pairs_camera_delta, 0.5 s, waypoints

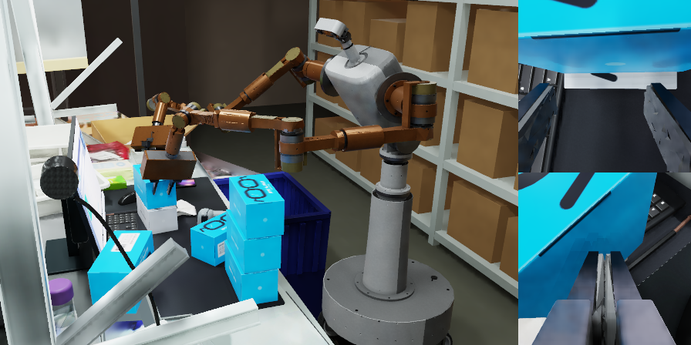R -402 -28 1915, -14 90 -40, -94 1 35, 0. L -313 58 1709, -30 73 61, 90 1 44, 39. Camera 1279, 0 -94 -34

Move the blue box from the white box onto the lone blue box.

R: position x=+0 y=+7 z=-7 rotation rx=-0.1 ry=+0.1 rz=+0.3 grip=+1 | L: position x=-4 y=-2 z=+7 rotation rx=+0.1 ry=+0.2 rz=+0.1 grip=+1
